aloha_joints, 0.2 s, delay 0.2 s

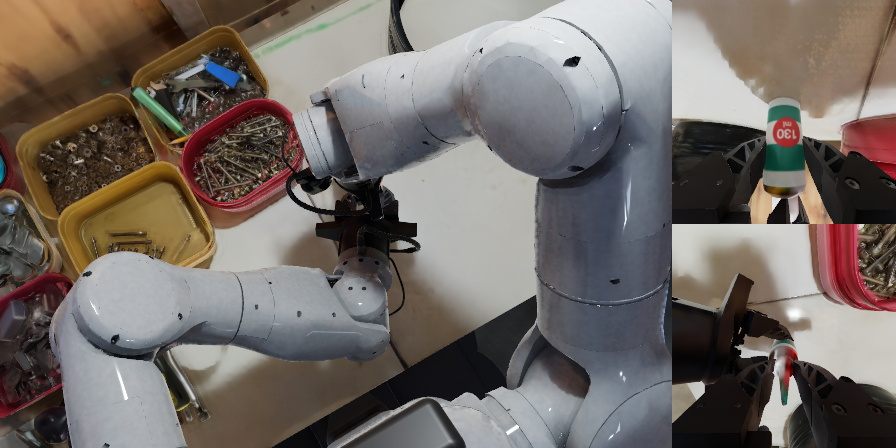R joints -135 80 106 -114 95 29 19, 344 -188 112, -1 -15 -99, 98 -18 2, 24. L joints 7 -98 43 -102 68 34 -61, 346 -195 54, 69 -48 -55, 51 85 -11, 34. Camera 134 -16 994, 19 -11 -97, -49 -87 0
[0.114, -1.703, 0.754, -1.778, 1.178, 0.602, -1.058, 0.44, -2.357, 1.395, 1.845, -1.998, 1.650, 0.498, 0.338, 0.30]

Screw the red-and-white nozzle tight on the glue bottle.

[0.114, -1.704, 0.754, -1.778, 1.179, 0.602, -1.058, 0.00, -2.378, 1.329, 1.887, -1.994, 2.047, 0.632, 0.079, 0.24]
